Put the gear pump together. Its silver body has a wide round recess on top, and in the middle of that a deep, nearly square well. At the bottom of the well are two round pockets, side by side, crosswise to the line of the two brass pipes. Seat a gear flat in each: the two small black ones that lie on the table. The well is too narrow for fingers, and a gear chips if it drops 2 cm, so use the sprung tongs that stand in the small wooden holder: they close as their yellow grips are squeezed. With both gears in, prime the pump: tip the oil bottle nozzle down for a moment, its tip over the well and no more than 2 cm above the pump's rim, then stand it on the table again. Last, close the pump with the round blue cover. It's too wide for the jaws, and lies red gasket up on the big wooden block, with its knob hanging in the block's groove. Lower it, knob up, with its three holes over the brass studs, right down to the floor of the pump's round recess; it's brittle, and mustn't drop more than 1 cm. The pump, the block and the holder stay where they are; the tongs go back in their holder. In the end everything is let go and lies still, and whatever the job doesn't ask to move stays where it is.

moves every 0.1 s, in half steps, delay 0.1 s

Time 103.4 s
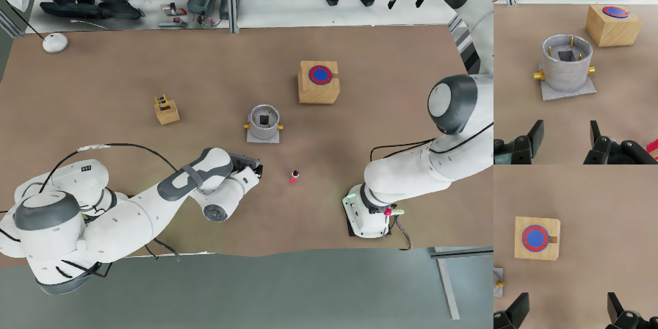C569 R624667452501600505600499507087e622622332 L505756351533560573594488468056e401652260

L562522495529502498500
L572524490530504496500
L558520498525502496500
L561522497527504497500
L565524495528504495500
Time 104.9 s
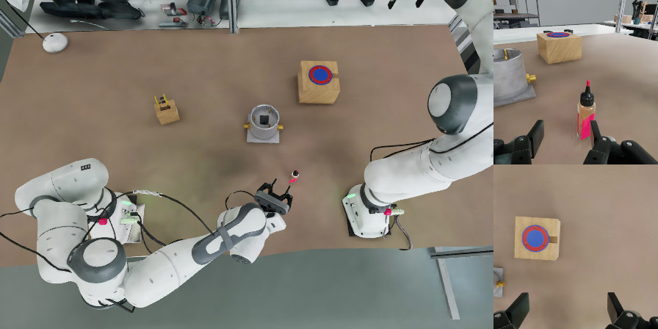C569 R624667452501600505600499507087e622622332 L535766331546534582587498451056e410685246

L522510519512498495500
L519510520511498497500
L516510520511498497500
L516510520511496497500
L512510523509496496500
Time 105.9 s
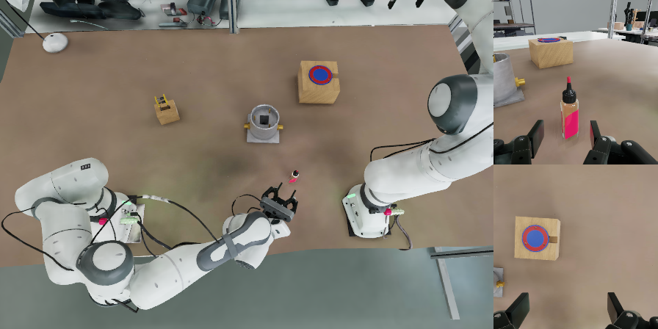C569 R624667452501600505600499507087e622622332 L540768328548530582586500450056e411691246

L501504528505496498500
L502502517
L504496509
L504490502
L501490498
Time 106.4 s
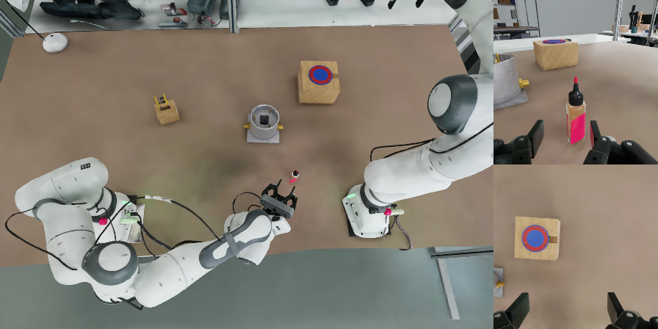C569 R624667452501600505600499507087e622622332 L540769332547528584587500451056e412694247

L497492496
L495496497
L495498497
L493498496
L495498497
L494498499
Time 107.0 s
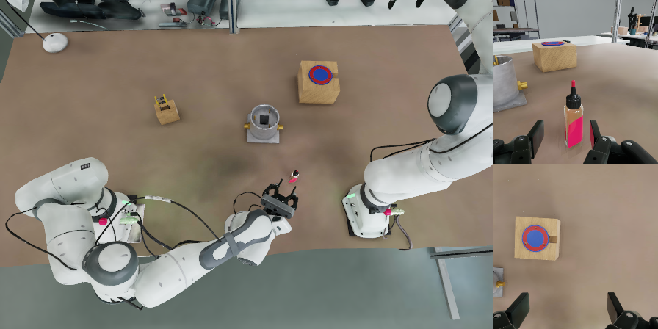C569 R624667452501600505600499507087e622622332 L540768332547527584587500451056e412694247

L493500501
L495500502
L494500503
L494500503
L495500502
L496500500
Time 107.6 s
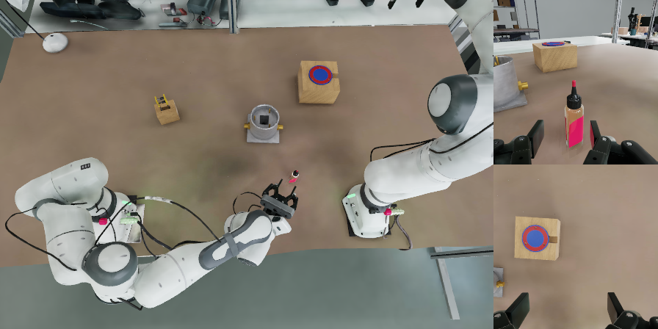C569 R624667452501600505600499507087e622622332 L540768332547527584587500451056e412694246

hold
hold
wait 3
L512506507
L526512515
L537520532
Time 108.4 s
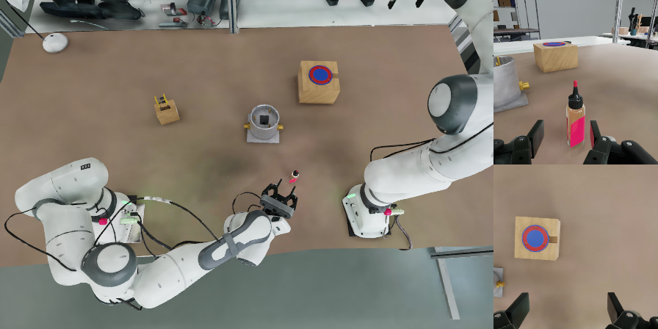C569 R624667452501600505600499507087e622622332 L540768332547527584588500452056e413694247

L545524543
L550528546
L549532543
L546534537
L542534528
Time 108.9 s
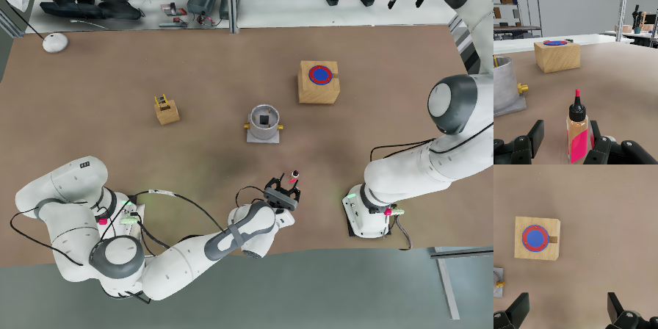C569 R624667452501600505600499507087e622622332 L543769340545529585588500453056e417695251

L538532519
L535530515
L533528514
L532528516
L533528518e527522529
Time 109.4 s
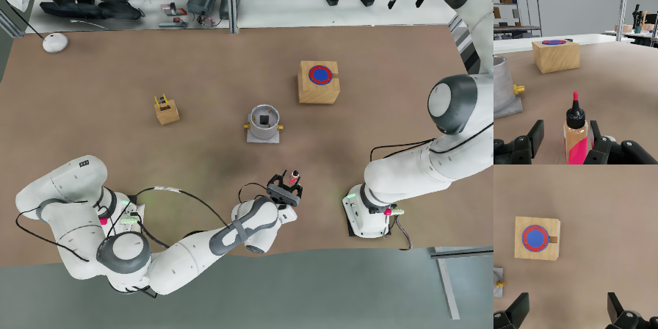C569 R624667452501600505600499507087e622622332 L545770343545528585588500453056e419697253

L530526516e526520528
L530524512
L527520508
L526518503503506499500
L524516502503506499500
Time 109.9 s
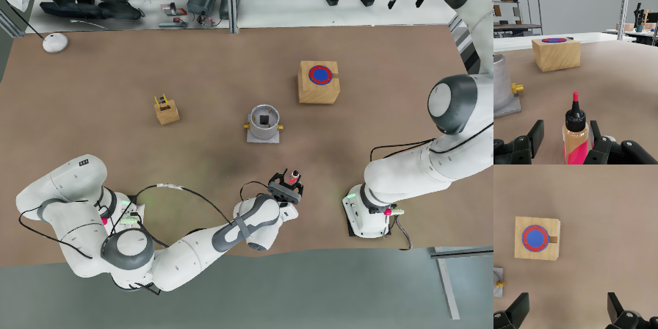C569 R624667452501600505600499507087e622622332 L546771345545529585588500453056e421698255

L524516502503506499500
L521514503503506499500
L516512504
L510508503
L504502500
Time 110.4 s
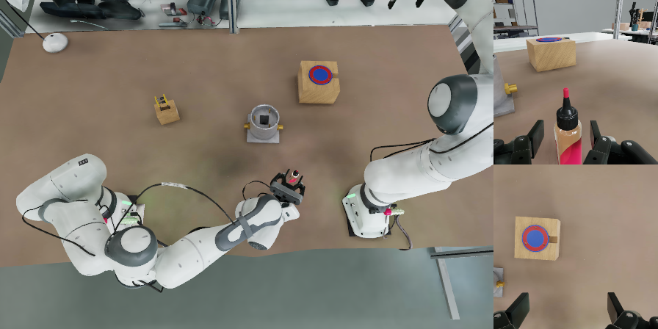C569 R624667452501600505600499507087e622622332 L549774345547529584587501451056e422699257

hold
L497494496
L496492498
L496494500
L496494500
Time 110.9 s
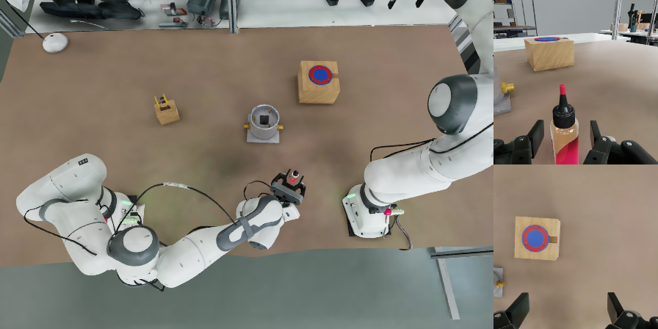C569 R624667452501600505600499507087e622622332 L550774345547528583587500450056e423700257

L496494500
L496494500
L496494500
L496494500
L494496499
L494498499
L494498499
L493500501
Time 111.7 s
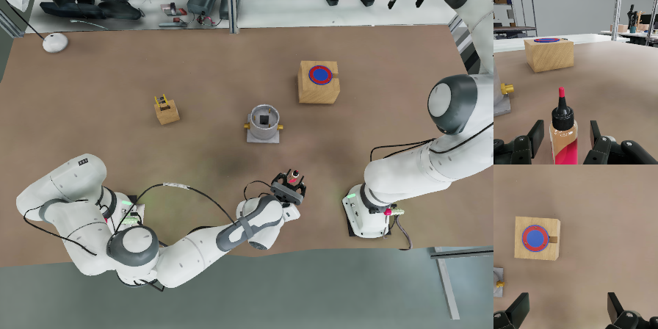C569 R624667452501600505600499507087e622622332 L550774345548528583587500450056e423700257

L495498502
L496500503
hold
hold
hold
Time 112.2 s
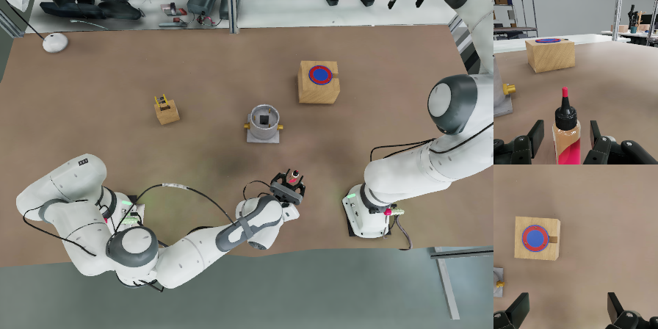C569 R624667452501600505600499507087e622622332 L549773345547528584587500451056e422700257

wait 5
L500502500500500500460
L500502500500500500460
L500502500500500500460
L500502500500500500460
L500502500500500500471
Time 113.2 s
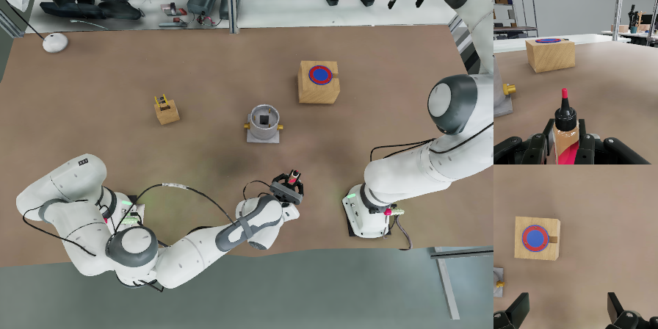C569 R624667452501600505600499507087e622622332 L549773345547528584587500451029e422699257

L500502500500500500471
L500502500500500500471
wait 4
L499476502501498503490
L496448503
L484412521509496516490
L472380537516494529490
L460380551522490542490
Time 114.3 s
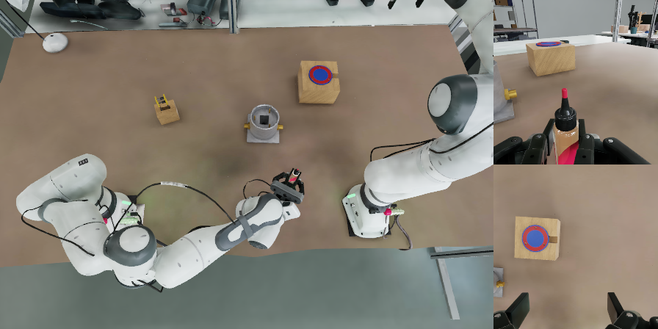C569 R624667452501600505600499507087e622622332 L549766347546527585587505451029e422694257

L452392558524488548490
L451412560525488550490
L452426562524490552490
L453440565523490554490
L452446570523490554490
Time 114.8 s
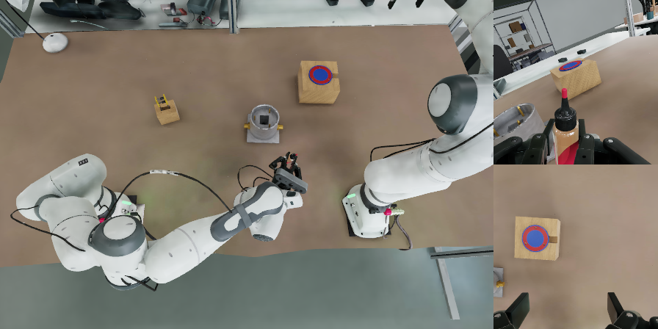C569 R624667452501600505600499507087e622622332 L540749358533524592584537460029e421682260

L452452574522490556490
L451458576519490556490
L450468578516492557490
L447476578515492556490e510478528
L461482558509494542490e507484520
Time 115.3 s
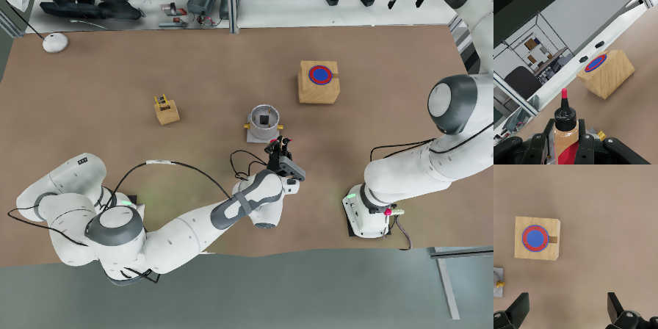C569 R624667452501600505600499507087e622622332 L531743372521520596568567471029e422677263

L461488558509494542490
L461486563510494544490
L467486555509494537490
L462486564508494539490
L460488569508494543490
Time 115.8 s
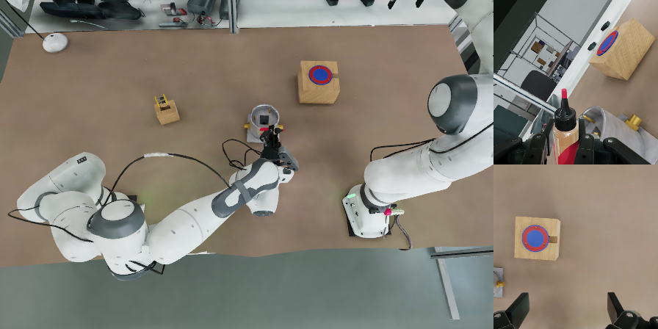C569 R624667452501600505600499507087e622622332 L523743383513518597552582478029e424676267

L465488559506494538490
L461490563507494541490
L458490568508492543490
L465490556506494538490
L463492562506492542490
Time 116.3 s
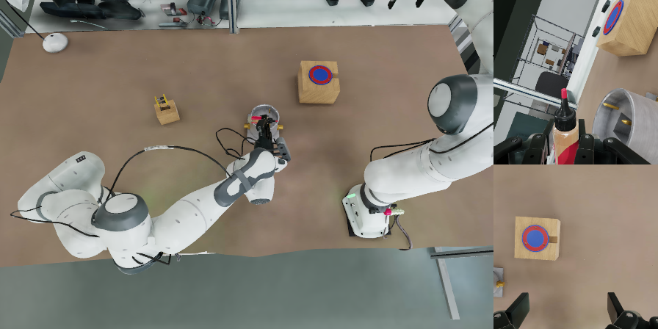C569 R624667452501600505600499507087e622622332 L514743395506515599532593484029e426676270

L460492567508494548490
L471490553506494538490
L471492553507494541490
L474492552506496547490
L477492549507496554490
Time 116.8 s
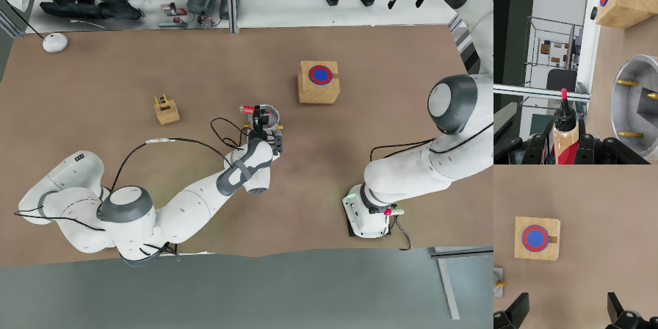C569 R624667452501600505600499507087e622622332 L507744405501512599508599488029e428676275

L481494547507496557490
L490492538507498558490
L502492529507500558490
L513490518504502559490
L521488512504502559490
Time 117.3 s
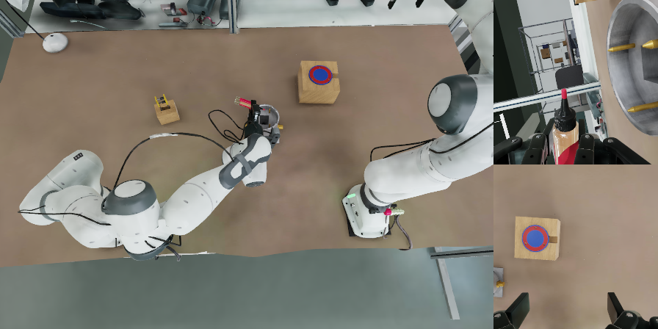C569 R624667452501600505600499507087e622622332 L503745411497509600474596491029e430676278

L525488509504502559490e510506519
L527488508502502558490e510506519
L527488508502502558490
L528490511504502559490
L528492511504502559490
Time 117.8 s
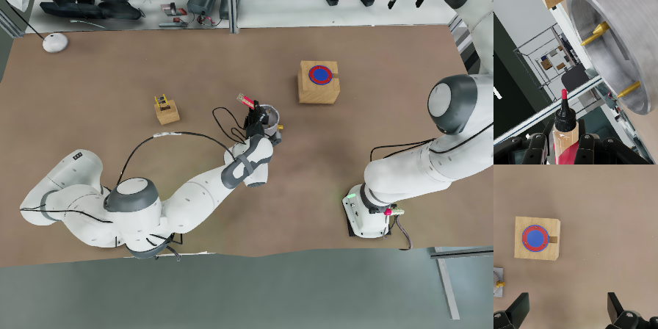C569 R624667452501600505600499507087e622622332 L505746411497508600441581492029e431677280

L531496510504502559490
L533498511505500557490
L535498510505500557490
L538500510507500558490
L540500511507500558490
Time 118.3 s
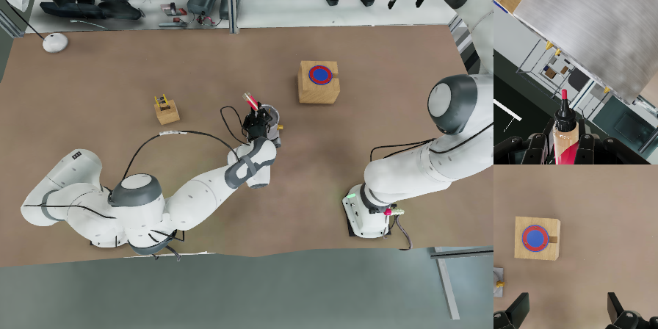C569 R624667452501600505600499507087e622622332 L508748411497506600417555494029e432677282

L534496512506500542490
L532496513506500538490
L532496513508500539490
L532498513508500539490
L534500512509500542490
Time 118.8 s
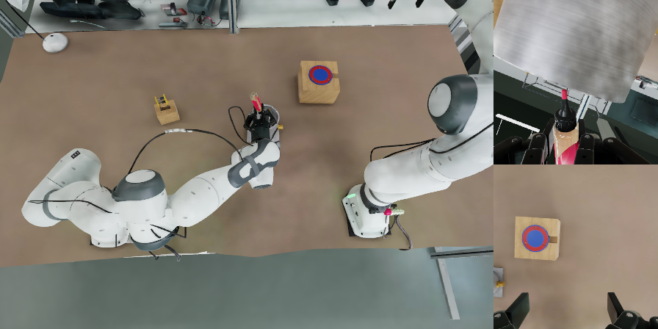C569 R624667452501600505600499507087e622622332 L510749411497505600406533496029e433678285

L534502512508500543490
L532500513509500537490
L527498513507500524490
L525494514508498514490
L520490513509498509490
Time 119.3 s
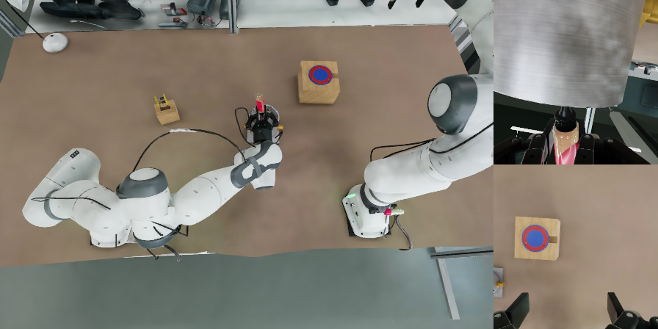C569 R624667452501600505600499507087e622622332 L513751411498504600401517497029e434680287

L520490513508498507490
L518490512508498507490
L518490512506498506490
L518494510504498505490
L515498506
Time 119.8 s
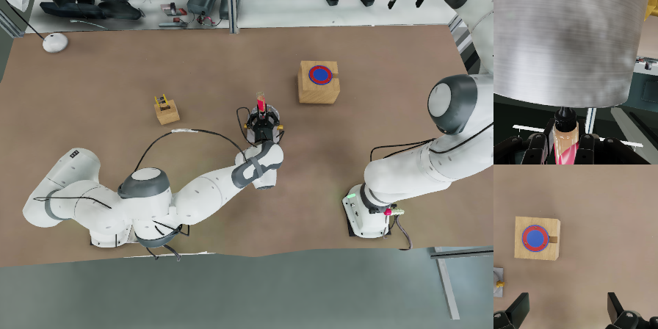C569 R624667452501600505600499507087e622622332 L514750412497501600401514497029e435682287

L508500502
hold
L497500496
L495500497
L493500496
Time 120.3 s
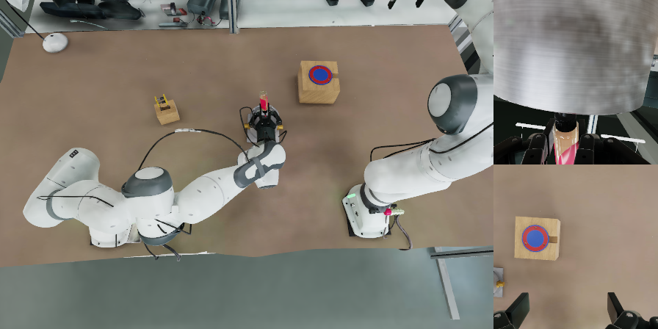C569 R624667452501600505600499507087e622622332 L516750413497500600401513497029e436683289

L493500496
L495498497
L496498498
L496496498
L496496498
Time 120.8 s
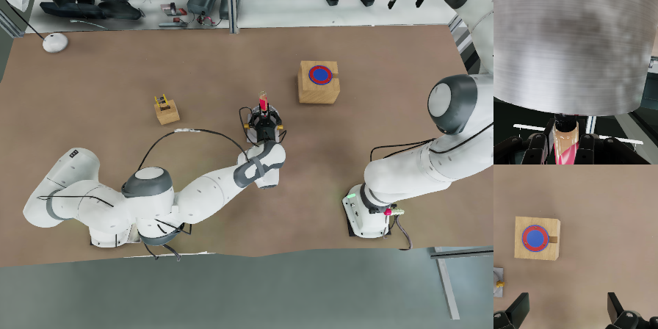C569 R624667452501600505600499507087e622622332 L515750413496500600401514496029e436683288

L492492498501500487490
L486488497498500474490
L480484498498500458490
L474482497499500449490
L467484498497500443490
L465486497495500443490
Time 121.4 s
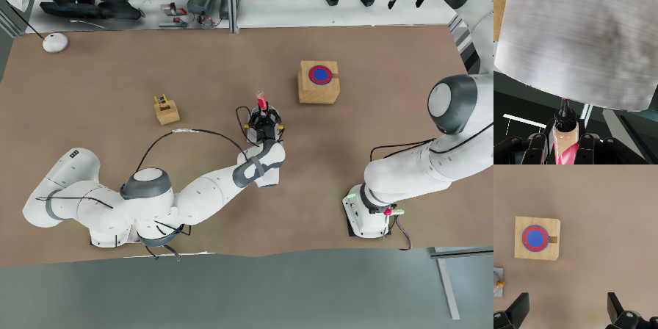C569 R624667452501600505600499507087e622622332 L514747413495500600406534496029e435682287

L465486497493500442490
L465488497493500442490
L465490497492500441490
L465492497493500442490
L468494496494500440490
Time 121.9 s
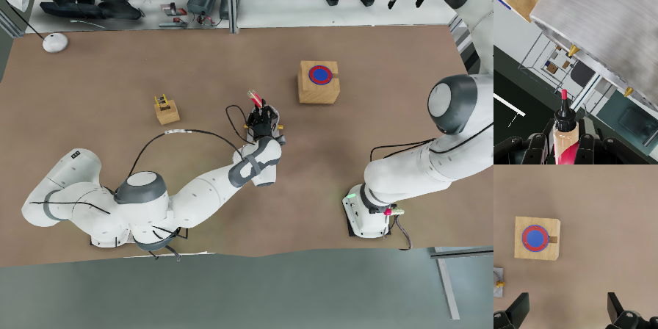C569 R624667452501600505600499507087e622622332 L510744413495503600424565494029e433680284

L469496494494500440490
L473500494496500441490
L473500494495498443490e489496471
L475502495495498443490
L477500496498498442490
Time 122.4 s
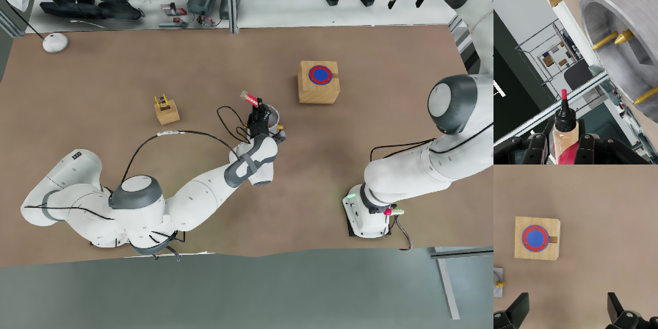C569 R624667452501600505600499507087e622622332 L507743412495506600451587492029e432678281

L481500494498500442490
L484502491500500443490
L491504484500500443490
L496502477498500442490
L508502465498502442490
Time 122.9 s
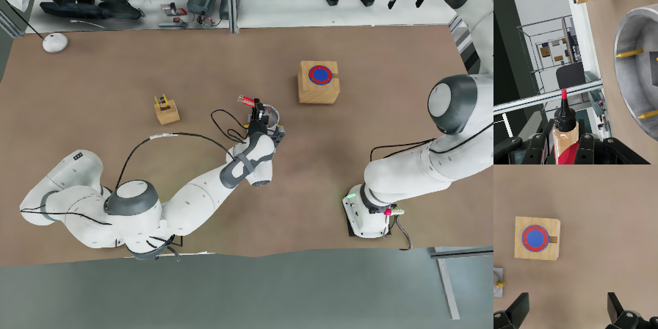C569 R624667452501600505600499507087e622622332 L506742410495510599485598489029e430677277

L517500457498504442490
L527500444495504443490
L535500433493506443490
L539500426492508445490
L543500423491508447490
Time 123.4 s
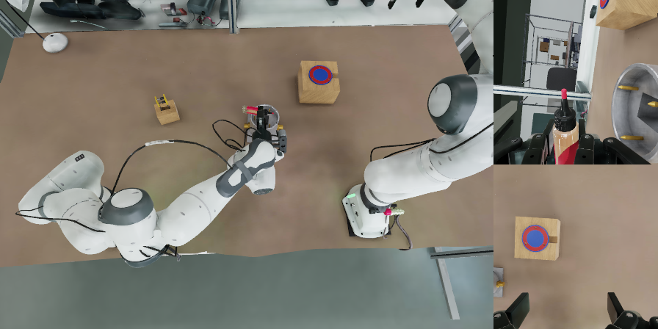C569 R624667452501600505600499507087e622622332 L513742399501515599519597485029e427677272

L529500443493506459490
L530500446493506459490
L535502444492506457490
L530502457492504461490
L538500448493506459490
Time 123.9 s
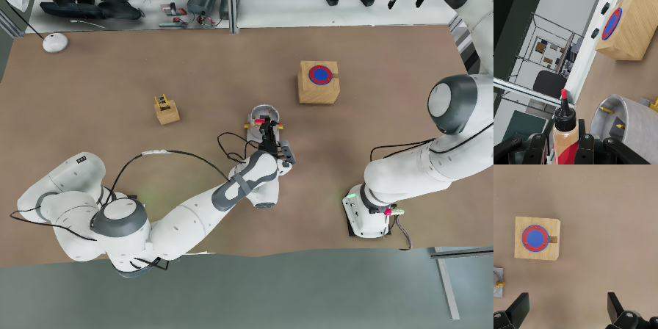C569 R624667452501600505600499507087e622622332 L521741386509518598542589480029e424677267

L544498442492506457490
L536498451494506462490
L539500446493506459490
L544504442491506454490
L535504458493506464490
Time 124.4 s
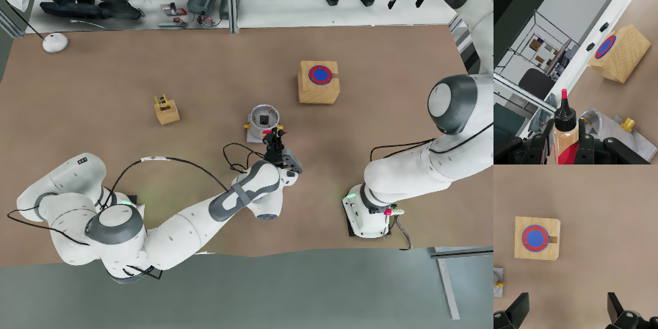C569 R624667452501600505600499507087e622622332 L528741374516522596561575473029e422677263

L540510453492506461490e492536473
L544518449490506456490e493544471
L552528444490508449490
L554534440491508447490
L553544442489508446490
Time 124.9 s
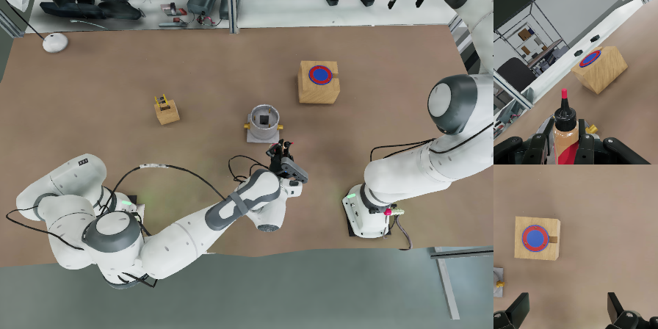C569 R624667452501600505600499507087e622622332 L536745362524527593577554464029e420680259

L551550446486508447490
L550556450483510447490
L548560454482510446490
L545564456482510446490
L541564459484508450490
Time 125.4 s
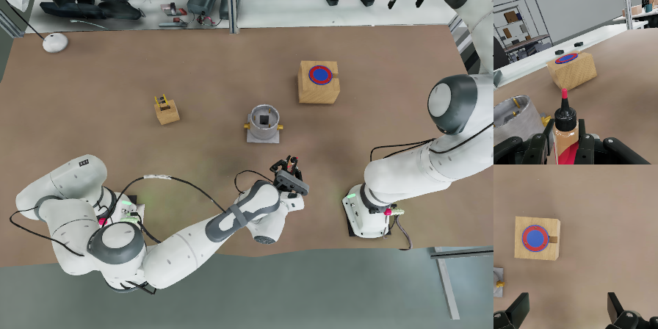C569 R624667452501600505600499507087e622622332 L544755350537531587587522455029e420688256

L533550470489506462490
L526548482495506472490
L520546493498504478490
L514544499499504481490
L512542502500502484490
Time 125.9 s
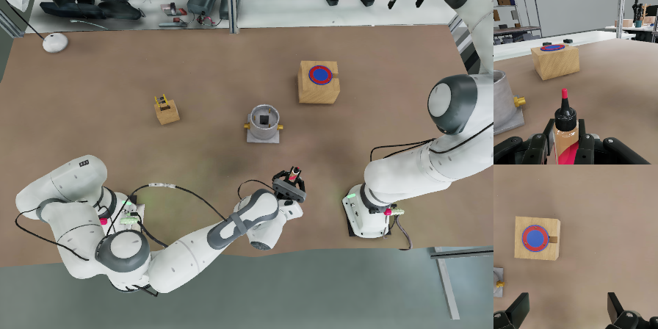C569 R624667452501600505600499507087e622622332 L548765344544530584588505452029e420696254

L509532505501502487490
L508530507501502489490
L504528509500502491490
L503528511499502493490e507518508
L503524511499502493490e509510509
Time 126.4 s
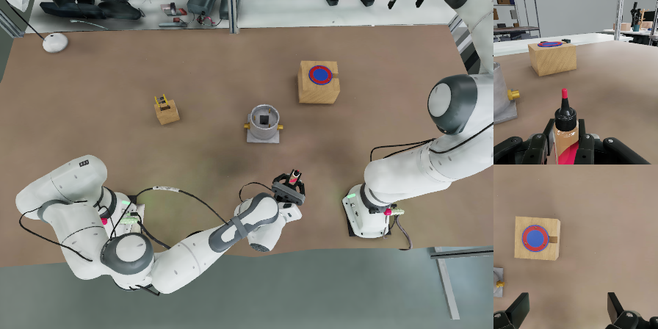C569 R624667452501600505600499507087e622622332 L549769343545529584588502452029e420701254

L502526513
L502526513
L503530515
L503526515
L505520516
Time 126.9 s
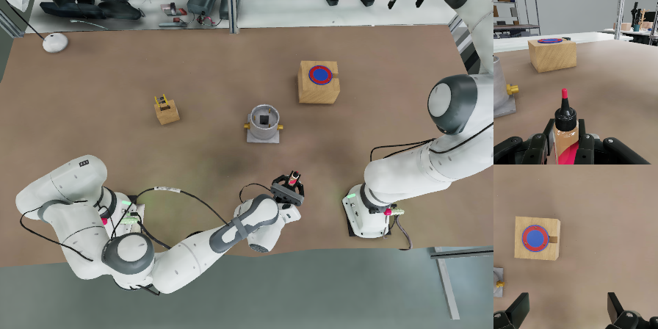C569 R624667452501600505600499507087e622622332 L549771343546530584588500452029e420701254

L505516516
L505514516
L503512515
L503512515
L504512514
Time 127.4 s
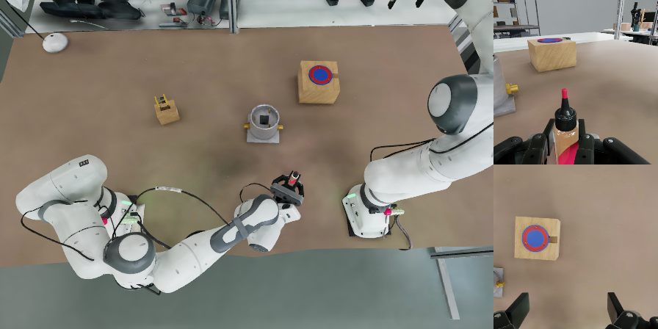C569 R624667452501600505600499507087e622622332 L549772344546528584588501452029e420702254

L504510509
L504506502
hold
hold
hold
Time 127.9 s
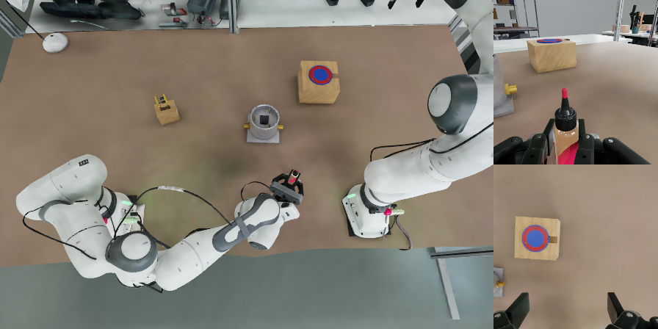C569 R624667452501600505600499507087e622622332 L549773345547528584587500452029e421703255

hold
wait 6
R479514505500514500460 L501500498500500500533
R460528510500526500460 L501500498500500500533
R439548514499538502460 L501500498500500500533
R429566518499544502460 L499500502502500501525
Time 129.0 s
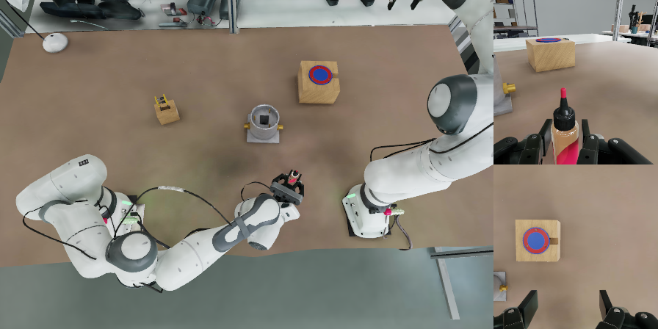C569 R620669453501600505600499497057e622622333 L550774344548528583587499450049e421703255

R441560515499536502460 L493496508502498501513
R448568512499536502460 L492496510e504484505
R452572512500538500463 L493494508e505482507
R456568510500536500477 L493494508
R452576508500536500492 L488490493
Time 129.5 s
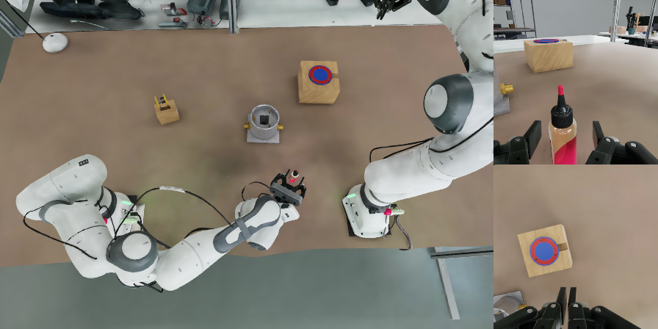C569 R609680456501600503596500473000e620623335 L550774345548526583587500450062e421703255

R451580510500538500500 L483484477
R457576508500536500500 L479482468
R454580509500536500500 L468474450
R454582509500538500500 L457466442
R457576508500536500500 L451466441
